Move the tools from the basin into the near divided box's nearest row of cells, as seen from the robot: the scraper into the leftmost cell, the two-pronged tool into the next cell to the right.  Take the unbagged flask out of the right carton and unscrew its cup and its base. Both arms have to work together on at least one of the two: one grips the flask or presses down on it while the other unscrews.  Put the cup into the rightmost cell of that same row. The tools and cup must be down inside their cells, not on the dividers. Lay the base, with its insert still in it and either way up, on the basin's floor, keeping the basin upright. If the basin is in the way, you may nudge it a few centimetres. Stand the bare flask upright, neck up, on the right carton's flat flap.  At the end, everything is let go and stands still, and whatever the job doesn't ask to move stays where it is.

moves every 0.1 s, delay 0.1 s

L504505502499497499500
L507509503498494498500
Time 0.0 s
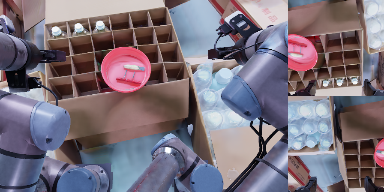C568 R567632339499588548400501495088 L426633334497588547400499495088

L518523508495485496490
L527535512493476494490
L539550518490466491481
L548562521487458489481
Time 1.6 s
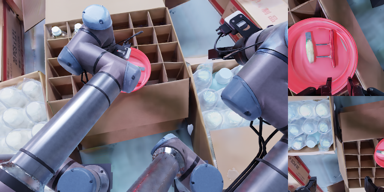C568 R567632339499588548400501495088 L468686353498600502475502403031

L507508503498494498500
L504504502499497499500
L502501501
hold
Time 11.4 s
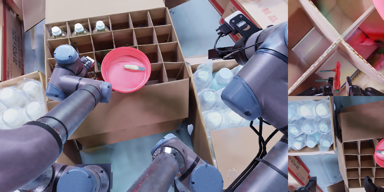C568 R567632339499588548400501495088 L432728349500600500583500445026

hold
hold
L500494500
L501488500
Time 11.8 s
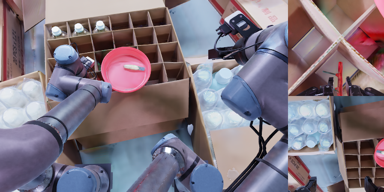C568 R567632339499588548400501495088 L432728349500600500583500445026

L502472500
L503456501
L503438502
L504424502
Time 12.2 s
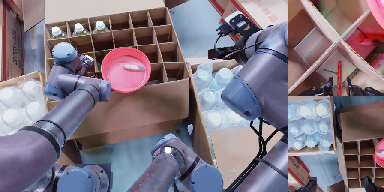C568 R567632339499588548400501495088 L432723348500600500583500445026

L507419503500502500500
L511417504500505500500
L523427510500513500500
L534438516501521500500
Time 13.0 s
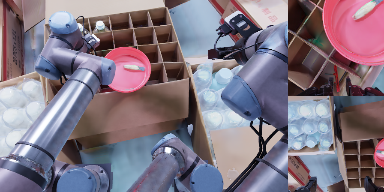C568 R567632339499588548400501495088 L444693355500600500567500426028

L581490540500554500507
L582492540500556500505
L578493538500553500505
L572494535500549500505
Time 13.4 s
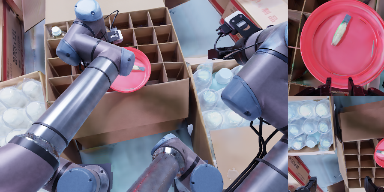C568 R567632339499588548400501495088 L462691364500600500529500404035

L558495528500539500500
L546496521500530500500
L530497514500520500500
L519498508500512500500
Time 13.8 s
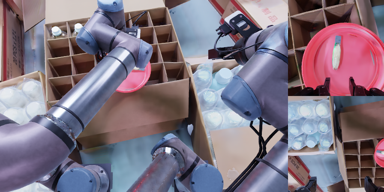C568 R567632339499588548400501495088 L477690372500600500494500400038

L510499504500506500500
L505499502500503500500
L503499501
L502499501
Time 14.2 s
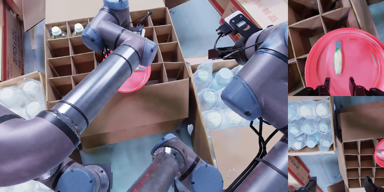C568 R567632339499588548400501495088 L480690373500600500487500401038

hold
hold
hold
hold
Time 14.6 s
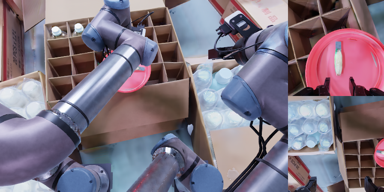C568 R567632339499588548400501495088 L480689373500600500486500401038

hold
R504504503500504501500 L500504499
R507508506500508502500 L500509499
R517519513499519505500 L500521499
R526530520499529507500 L500533499
R538543529498541511500 L500543500
R546553536498551513500 L500550500
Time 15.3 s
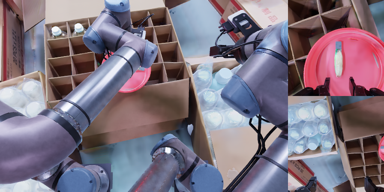C568 R570635341503588547400498509088 L481693373500600500486500401038

R552560541498557515500 L499550499500499500500
R555564543498561516500 L499548499
R557566544497563516500 L499541499
R557568545497564516500 L499535499
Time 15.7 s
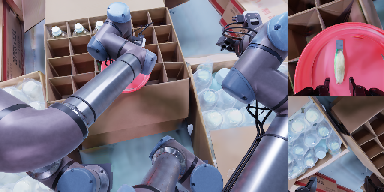C568 R582649351512590542415488552088 L481705373500600500486500401038

R558568545497565516500 L499527499
R558568545497565516500 L499520499
R558567546498566515500 L499513499500500500462
R558567545498565516500 L500508500500500500462
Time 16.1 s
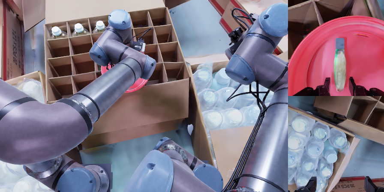C568 R596665361519593530456481588088 L481712373500600500487500401038

R555568544497565515500 L500505500500500500462
R553570542497564515500 L500504500
R545574538497562515500 L499496499500500500473
R538578534497560514500 L499489499499500500478
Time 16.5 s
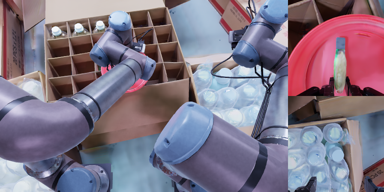C568 R609681372519597517510481598088 L481713373500600501487500401022

R529583527498557514500 L499472499499500500478
R522587523498555513500 L499455499500500500478
R517589519498553513500 L500441500
R513591518498552513500 L499433500
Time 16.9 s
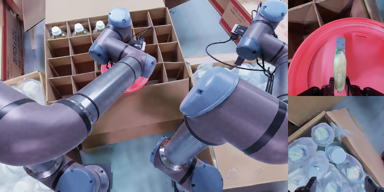C568 R617700379513599507557487581088 L481708373500600500487500401022

R511585516498548512500 L499440500
R509580514498545511500 L499449500
R507564511498536509500 L499465500
R505550509499528507500 L499478500
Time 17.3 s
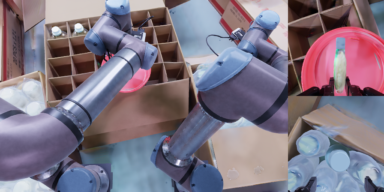C568 R620721383505600501585495552088 L481694373500600500487500401022

R504532506499518505500 L500487500
R503519504500511503500 L500493500
R502510502500506501500 L500496500
R501505501
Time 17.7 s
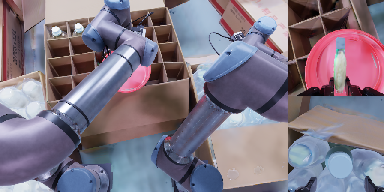C568 R620730385500600500593500536088 L481689373500600500487500401022

R501502501
L500502500
L500503500
L500503500
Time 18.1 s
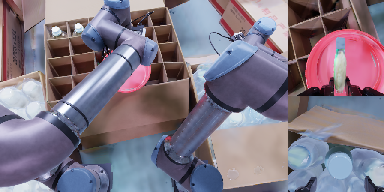C568 R621731385500600500594500534088 L481689373500600500487500401022

L500503500
L500502500
hold
hold
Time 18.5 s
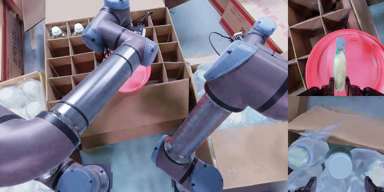C568 R621731385500600500594500534088 L481689373500600501487501401022

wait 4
R500505500 L492499497500501501490
R500511500 L483498494501502503490
R501525501 L462497487503505508490
R502539501 L442496480505507512490
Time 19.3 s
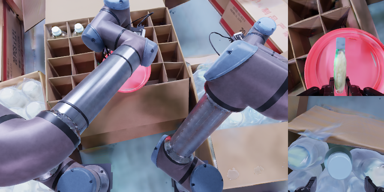C568 R621732385500600500594500534088 L479690372499600500486500401022

R502549501 L425495474506509516490
R503554501 L413494470507511518490
R502552500 L406494467508512520490
R501548499 L403494465508513521490
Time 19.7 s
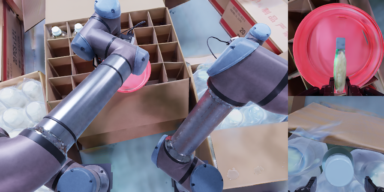C568 R621742386500600500594500534088 L463689367487599505479502402022

R501543499 L401495465509513522490
R500540498 L401496465509514523490
R500537498 L401499465510515525490
R500536498 L401502465511517527490
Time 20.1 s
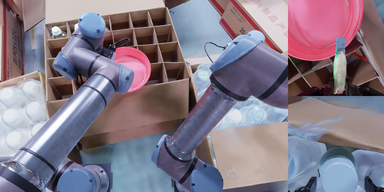C568 R622752386500600500594500534088 L440688358471595514468504406022

R500530498 L402505466511517529490
R500524498 L403507466511518529490
R500517498 L417516470510515526490
R500511499 L430525475508513522490
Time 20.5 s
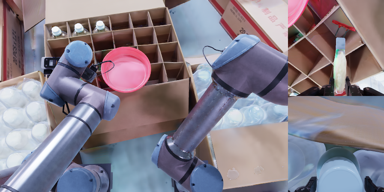C568 R622759386500600500594500534088 L417689350453584528453503412022

R500506499500500501465 L452539482506509515490
R500503499500500501465 L469551488504505510490
R500501499500500500465 L483559492502503506490
L491564495501501503490
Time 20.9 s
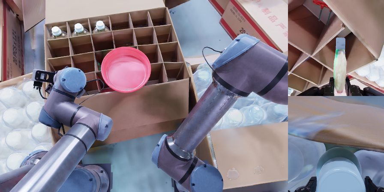C568 R622761386500600500594500534084 L403697346444574537446501416022

R500497499500500500472 L496555496
R500495498500500500472 L499545496
R500487498500500500472 L505523494499500499490
R501479498 L510504492498500497490
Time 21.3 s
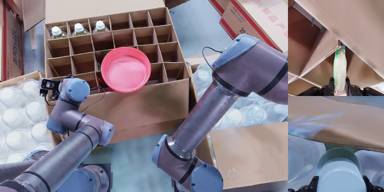C568 R622761386500600500594500534080 L402711345443573537445500416022

R501467498 L515490490494500491490
R501457498 L518480488490500485490
R501444498 L518476489485500477490
R501434499 L518476488481500471490
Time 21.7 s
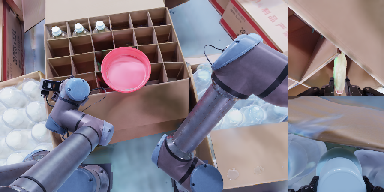C568 R622754385500600500594500534080 L405710343448578534445499416022

R502423499 L517478489479500467490
R501416500 L517480489477500464490
R501411500 L517483489477500463490
R501408499 L517487490476500462490
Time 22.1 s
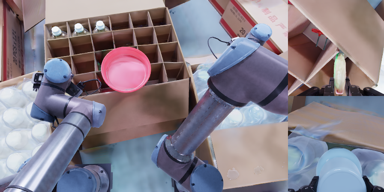C568 R622737385500600500594500534080 L409706340470594519445499417022

R501407499 L512494494479500466490
R500406499 L506500497482500471490
R500406499 L495511505489499481490
R500406499 L486520512495499490490
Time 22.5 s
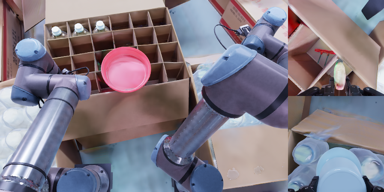C568 R622716385500600500594500534080 L412704338497600501445499417022

R499406499 L479529516499500498490
R499406498 L476535518502500502490
R497406497 L479539515503500504490
R495407496 L483543510503500503490
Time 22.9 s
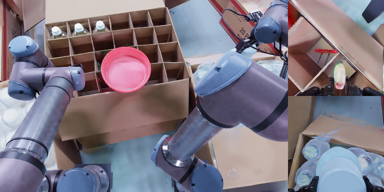C568 R622694385500600500594500534080 L408710341503600498445500417022

R493414495 L488545506502500502490
R491421494 L492545503
R492437495 L495538501
R493451496 L497531500
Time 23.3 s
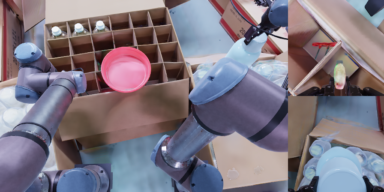C568 R621674384500600500594500534080 L405720343501600500445500417022

R495467497 L498521499500500501514
R497479498 L499513499500500501510
R498488499 L499507499500500501510
R498493499 L500504500500500500510
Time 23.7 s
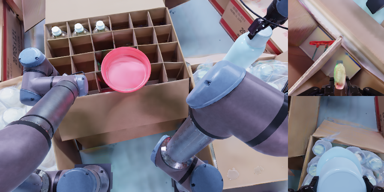C568 R620665383500600500594500534080 L404726343500600500445500417023

R499496500 L500502500500500500508
hold
hold
hold
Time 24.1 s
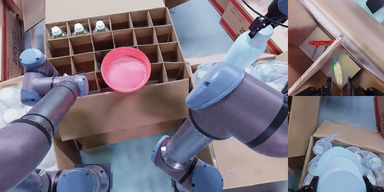C568 R619663383500600500594500534080 L404727343500600500445500417032

R500502500
R500502500
R500502500
R500502500
hold
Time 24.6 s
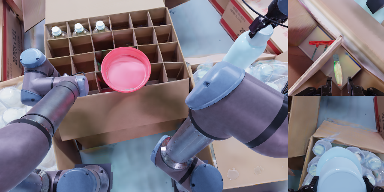C568 R619663383500600500594500534080 L404727343500600500445500417032

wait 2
L500494500
L500488500
L501472501
L502457501
R498500499498500503490 L503439501
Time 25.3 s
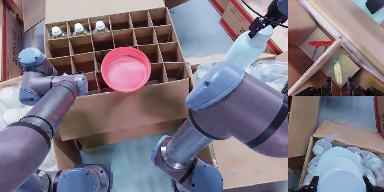C568 R619663383500600500594500534080 L404724343500600500445500417032

R496499499497500506490 L503425501
R491498497495500514490 L509418500502502500500
R487496496492500522490 L514415500504505500500
R482495494489500531490 L528420498510513499500
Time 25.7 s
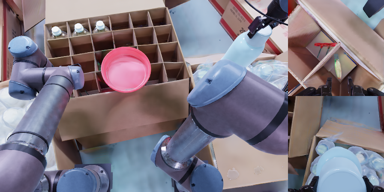C568 R618664383495600497594506534080 L405708343500600500444500417032

R478494492487500538490 L540425497515520498500
R475493491485500543490 L556433495522529497505
R473491491484501546490 L569439494527536496505
R472490490484501548490 L578444492530540496507
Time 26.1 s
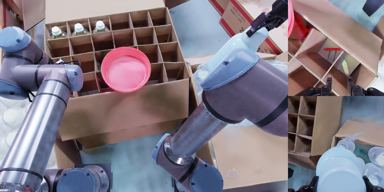C568 R613663381467593487587536532080 L414690343502599511433510426032

R472490491483501549490 L583446491532543496507
R470491490483501549490 L585447491533544496506
R468491489483501549490 L587447490534545496505
R463493488483501549490 L587448490534546496505
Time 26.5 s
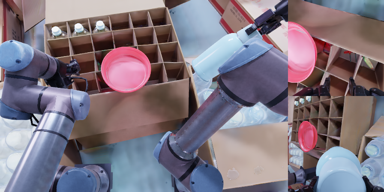C568 R606661379433570474565572524080 L433676342513593534413528459039

R460495487483501548490 L588447490534546496505
R457496486483501548490 L588447489534546496505
R456497486483501548490 L588447489534546496505
R455497486483501549490 L588447488534545495506
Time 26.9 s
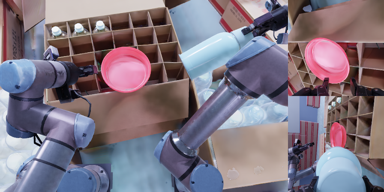C568 R596660375412533467531594511080 L454663340533580550407536503043

R454498486483501549490 L588447488534545495505
R456498487484501546490 L588447488534545495506
R460498488484501543490 L588447487535546496505
R468499491487501535490 L588447487535546496505
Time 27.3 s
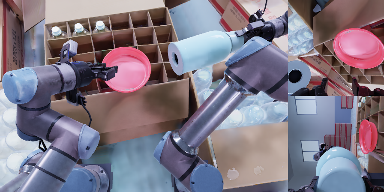C568 R585660371407492465492600497080 L475650338556563554418532547049

R475499493490501527490 L588448487535546496505
R484499495493501518490 L582451487532543496505
R490499497496500511490 L576454488530539496500
R495500498498500506490 L561463490524531497500
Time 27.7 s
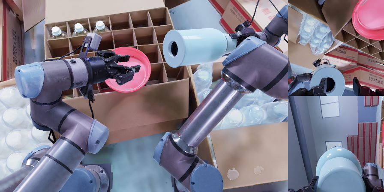C568 R578660369412466468468594488080 L496638335576547544443516581053

R498500499 L547471493519524497500
L531481495512516498500
L519489497507510499500
L510494499504505499500
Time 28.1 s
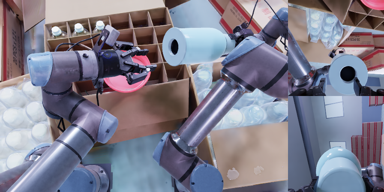C568 R578660369413462468465593487080 L508630333586539534463502593056

L505497499502503500500
L503499500
hold
hold
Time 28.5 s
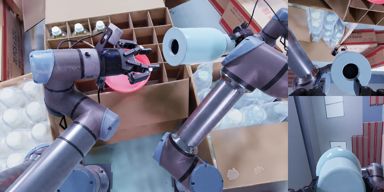C568 R578660369413462468464593487080 L510629333587538532466500594056

hold
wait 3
L505502502
L510504503
L525509508
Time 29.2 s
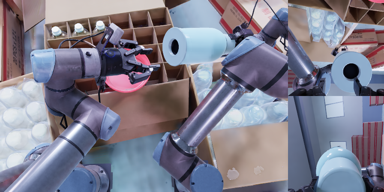C568 R578660369413462468464593487080 L511630333587538531466500594056

L537514511500499500500
L547517514
L552519515
L548518514
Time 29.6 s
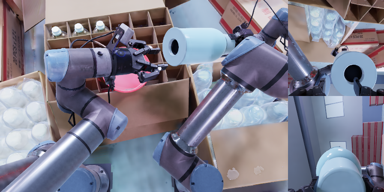C568 R578660369413462468464593487080 L518632336587538532466500594056

L543516513
L532512510
L524509508
L515506505500499500460
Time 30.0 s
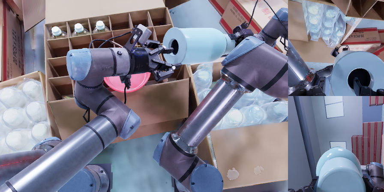C568 R578660369413462468464593487080 L529636339587538532466500594056

L509503503500499500460
L505502502500499500460
L502501501
L501498501495498499460
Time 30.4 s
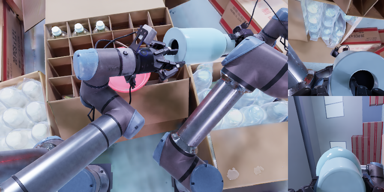C568 R578660369413462468464593487080 L532638340587538532465500594042

L501496502490496497461
L502492503480491493461
L503487504470487489461
L504485506463483486490
